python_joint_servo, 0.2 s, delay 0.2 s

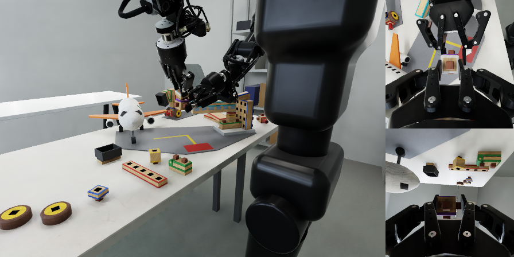R joints 81 -14 -30 89 76 20 5, 332 81 158, 21 86 -46, -98 18 -11, 43. L joints -109 42 37 -112 116 -12 -10, 326 100 212, 25 -49 -84, -92 14 -36, 31. Camera -131 587 296, 62 -73 -29, -77 -64 0
right.servo_j([1.417, -0.238, -0.531, 1.548, 1.334, 0.348, 0.084])
right.gripper.move(0.043)
left.servo_j([-1.905, 0.739, 0.638, -1.959, 2.029, -0.213, -0.180])
left.gripper.move(0.031)

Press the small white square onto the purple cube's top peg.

right.servo_j([1.425, -0.230, -0.525, 1.565, 1.337, 0.335, 0.106])
right.gripper.move(0.000)
left.servo_j([-1.900, 0.713, 0.629, -1.940, 2.016, -0.217, -0.181])
left.gripper.move(0.000)
